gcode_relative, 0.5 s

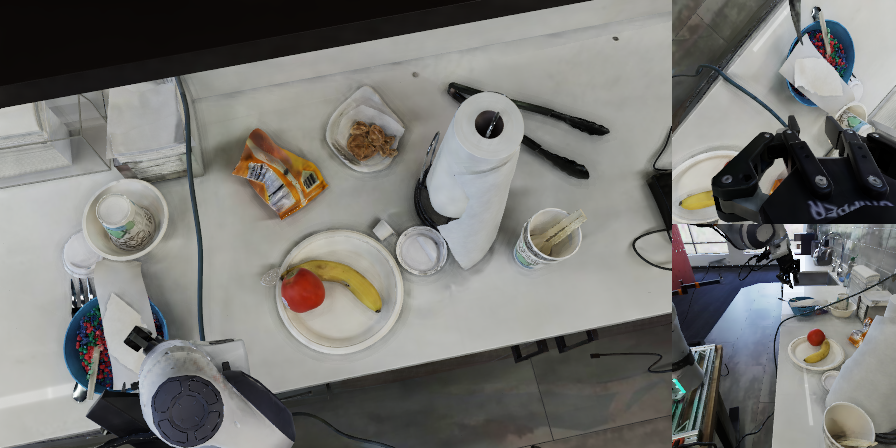R 518 229 208, 36 17 -92, 79 46 40, 40. Camera 308 51 1199, 27 -12 -95, -43 -90 0

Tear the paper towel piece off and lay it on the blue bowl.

M2
